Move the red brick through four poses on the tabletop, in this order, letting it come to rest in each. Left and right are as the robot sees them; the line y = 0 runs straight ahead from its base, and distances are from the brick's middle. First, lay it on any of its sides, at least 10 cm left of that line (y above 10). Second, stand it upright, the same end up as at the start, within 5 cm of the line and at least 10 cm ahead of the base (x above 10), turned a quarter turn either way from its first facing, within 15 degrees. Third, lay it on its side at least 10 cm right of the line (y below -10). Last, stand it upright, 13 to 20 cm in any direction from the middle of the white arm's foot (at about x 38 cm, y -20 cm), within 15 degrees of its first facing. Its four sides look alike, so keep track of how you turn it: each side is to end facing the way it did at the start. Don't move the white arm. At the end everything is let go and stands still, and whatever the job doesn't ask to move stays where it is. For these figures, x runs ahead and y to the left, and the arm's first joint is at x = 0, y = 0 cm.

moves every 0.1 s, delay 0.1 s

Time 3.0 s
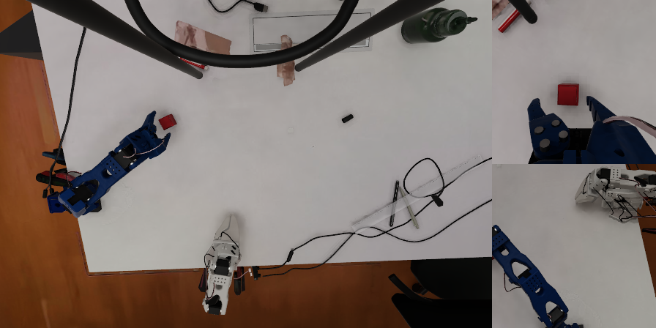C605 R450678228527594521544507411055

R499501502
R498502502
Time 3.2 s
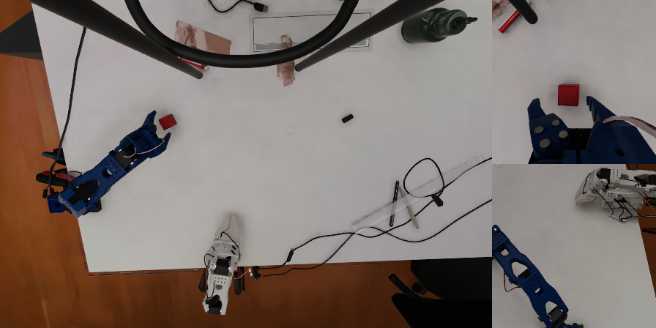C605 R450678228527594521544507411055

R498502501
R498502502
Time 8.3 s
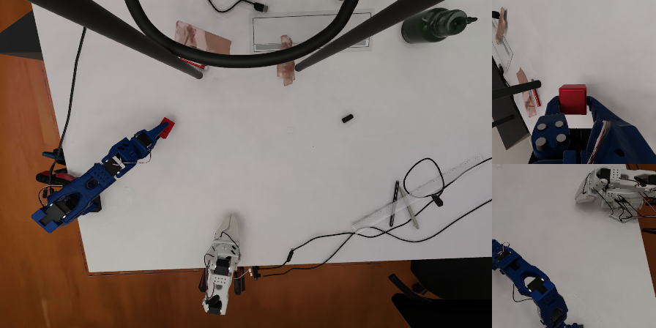C605 R449679227550577540447564444031

R500499494511513503490
R500499494512513502490
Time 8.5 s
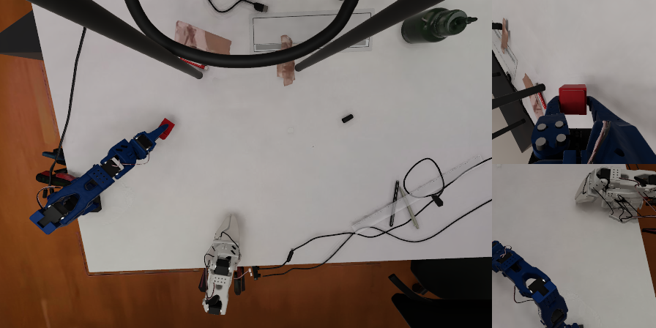C605 R449679227552574542441567454031

R499500495512512502490
R498500495512512503490
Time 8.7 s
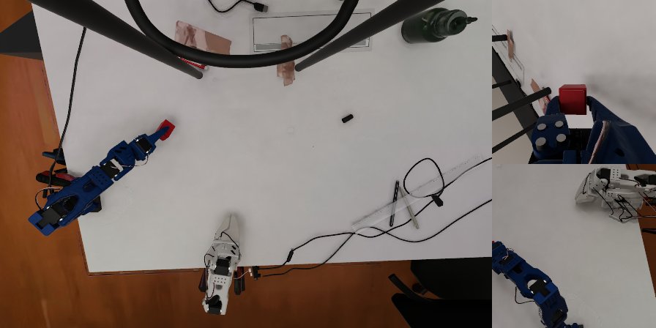C605 R449678226555571544437570467031

R499499495512512503490
R499500495512511503490
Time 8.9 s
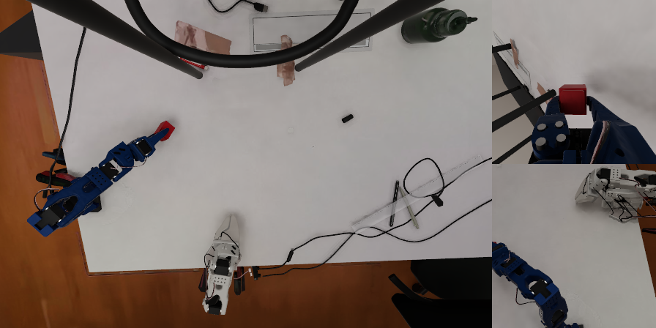C605 R449678225557568545433571479031

R499500494512511503490
R499499494513511503490
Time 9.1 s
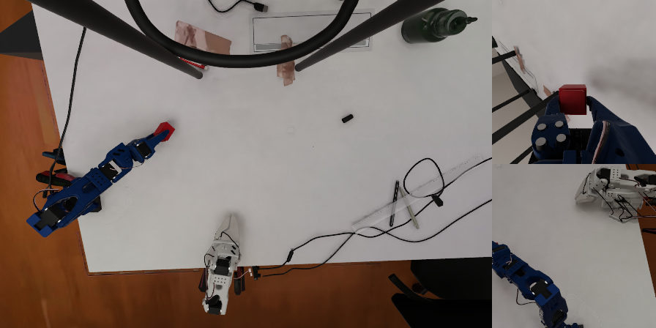C605 R449678225560565547430571491031

R499499494513511503490
R498500495513510503490
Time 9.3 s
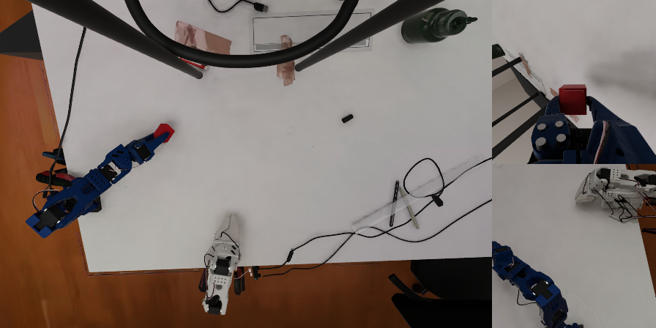C605 R449678224562562548428569504031

R498500495513510503490
R498501495513510504490
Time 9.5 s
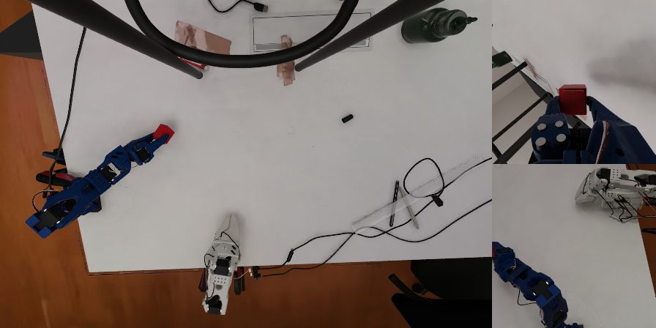C605 R448678224564558550427566516031

R499502495513510505490
R499502495513509504490
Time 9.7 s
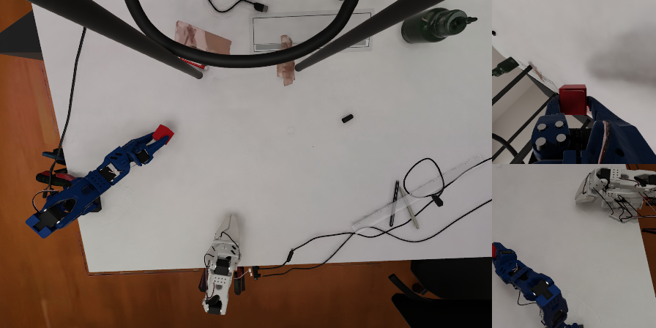C605 R448678223567554552427560532031

R498502495513509504490
R498503494513509505490
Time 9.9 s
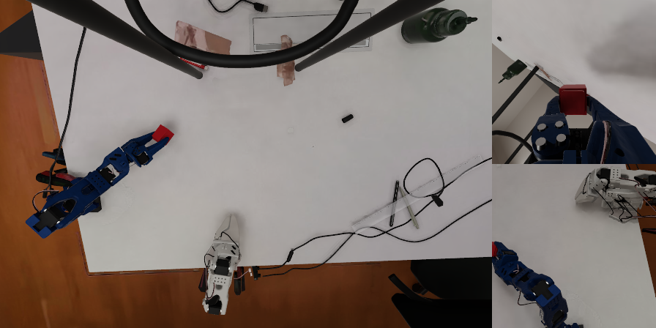C605 R448677223569550553428557540031

R497504494513508506490
R498505494513508506490
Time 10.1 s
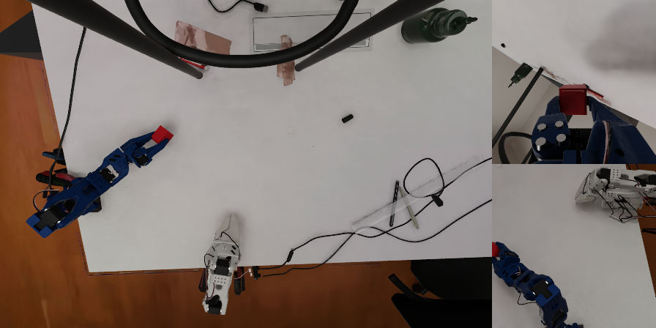C605 R448677222570546554429549550031

R498506495513508506490
R497509495513507506490
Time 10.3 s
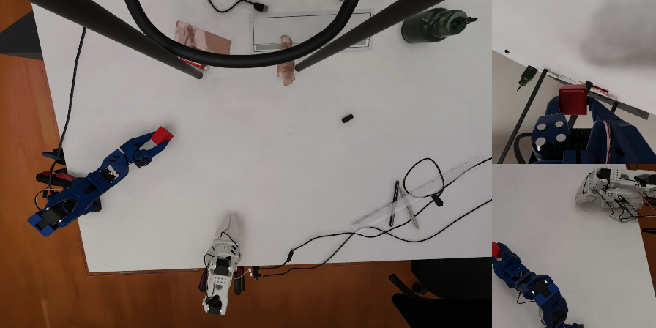C605 R448678222572542555431538561031

R497511495513507505490
R498512496514507505490
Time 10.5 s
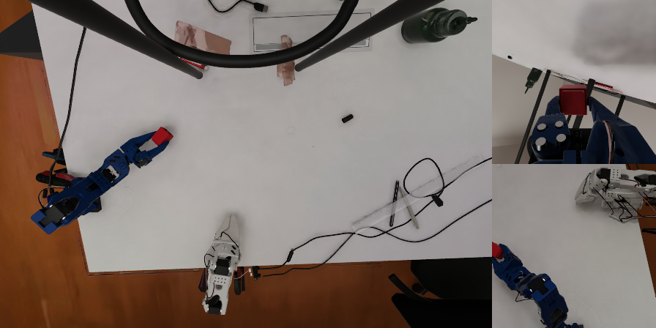C605 R447679221574538556433529568031

R499513496514507506490
R500508496507504503490
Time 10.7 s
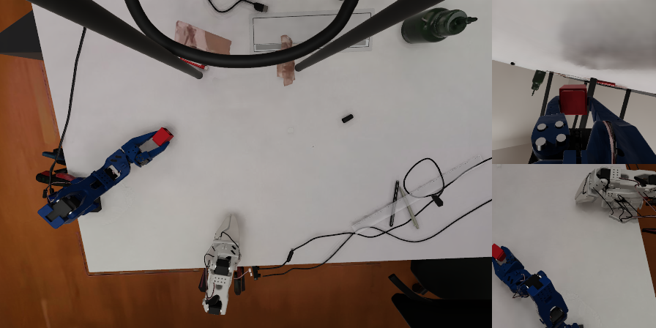C605 R447682221574536557434521573031

R500506497506503502490
R500505498509504502490
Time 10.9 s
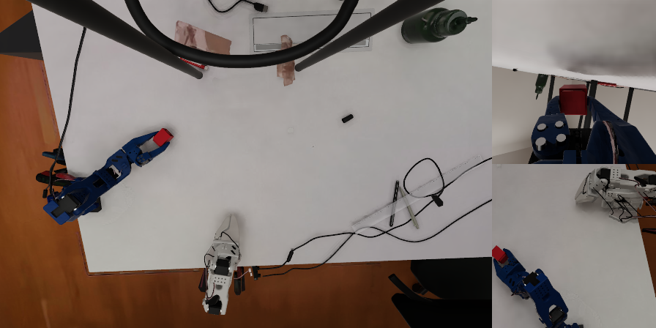C605 R447684220575534557436514576031

R500506499509503503490
R501504499506503502490
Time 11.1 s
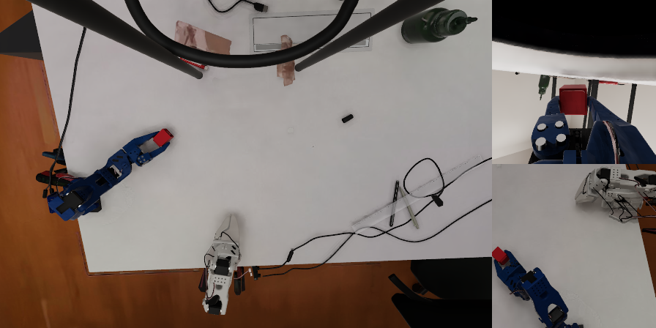C605 R446685220575532557438507578031

R501504498505502501490
R501504499506502500490
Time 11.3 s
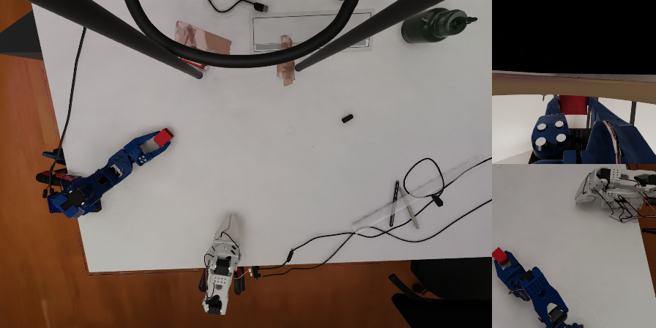C605 R446686220576531557439504579031

R501504499505502501490
R502501499
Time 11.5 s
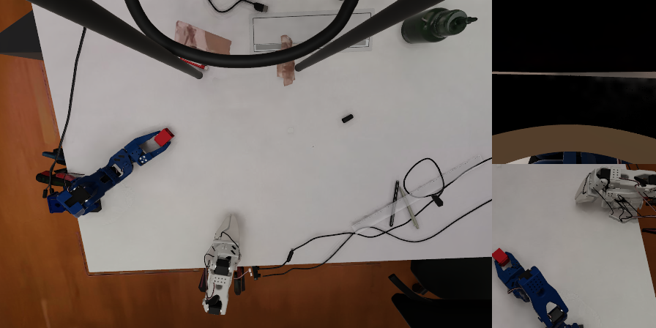C605 R446687220576530558439501579031

hold
hold
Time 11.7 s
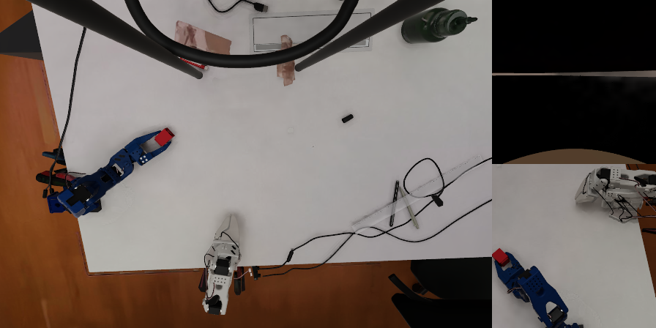C605 R446688220576530558439500580031

R501499499
R501499499
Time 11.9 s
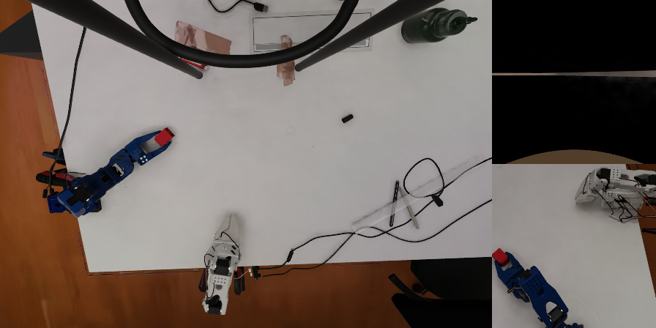C605 R446688220576530558440500580031

hold
hold
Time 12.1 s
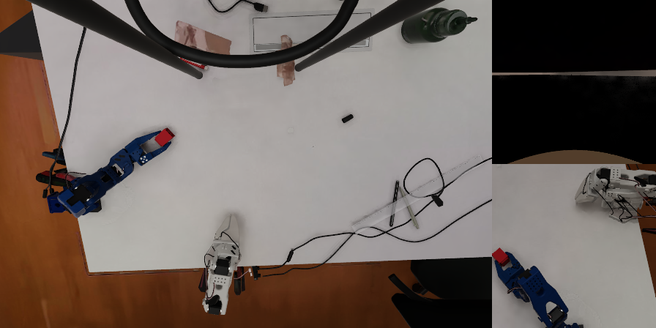C605 R446688220576529558440500580031

R498500502500499500533
R496500505500498500533
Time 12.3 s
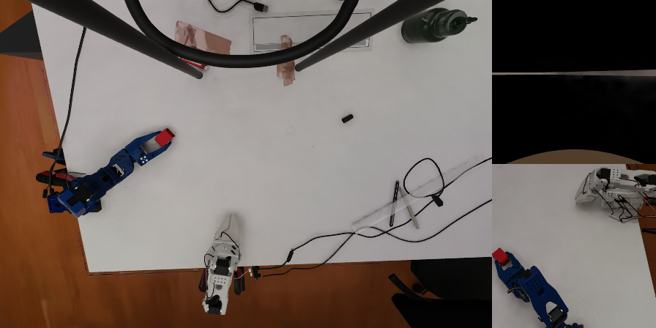C605 R447687220576529558440500580034

R495500506500497500528
R495500506500497500510
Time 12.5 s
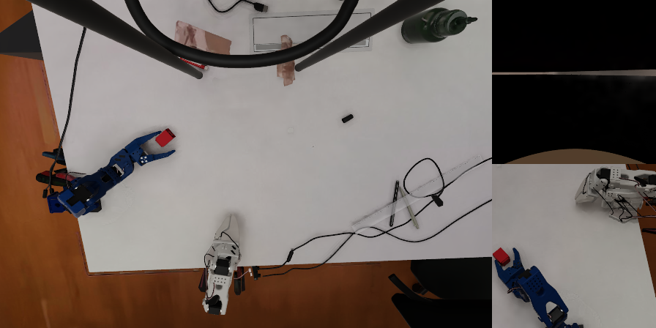C605 R446687220576529558440500580057

R496500506502497496500
R499501504504498492500
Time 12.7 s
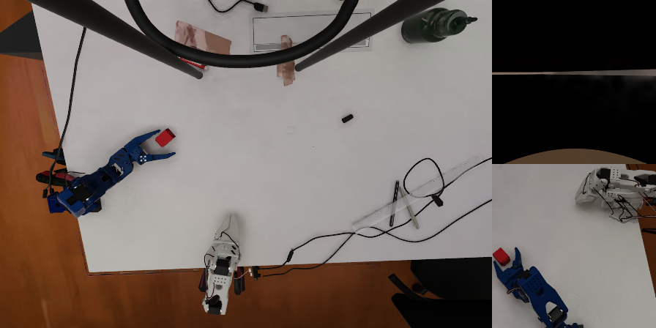C605 R446687221576528559438500579062

R499502502501499495500
R499500502
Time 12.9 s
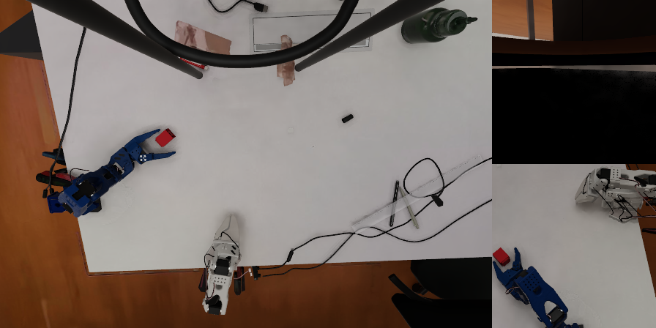C605 R446688222577522560438500579062

R499500502
R499500502
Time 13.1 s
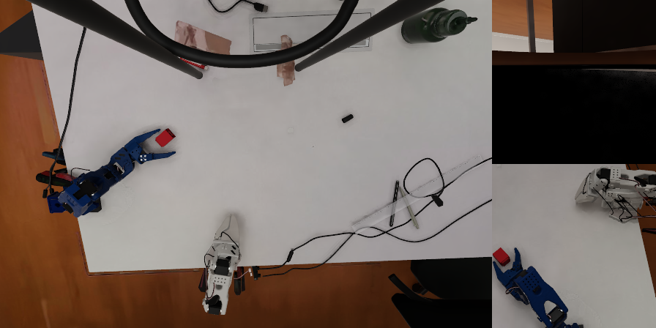C605 R446688222577522560438500579063

R498499502
R498500501
hold
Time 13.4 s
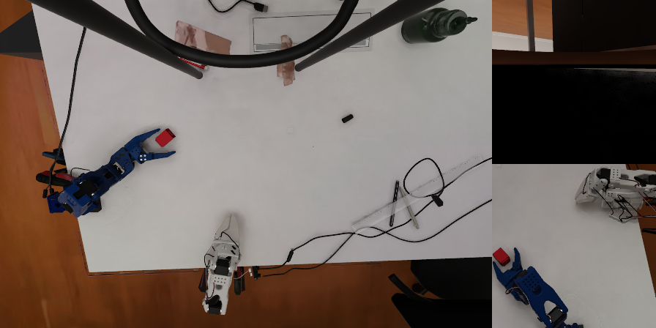C605 R446688222576522561438501578063

hold
hold
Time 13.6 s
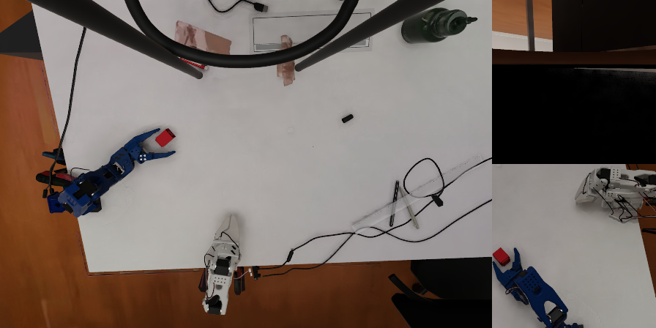C605 R446688222576522561438501578063

R504500495500503501460
R509501489499505500460
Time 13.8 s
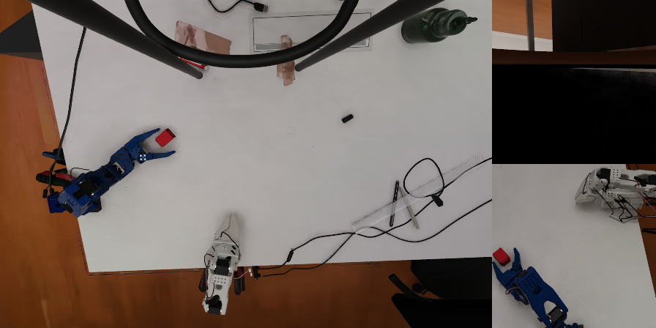C605 R446688222576522561438501578051

R506501492499504500460
R502501496499502501468
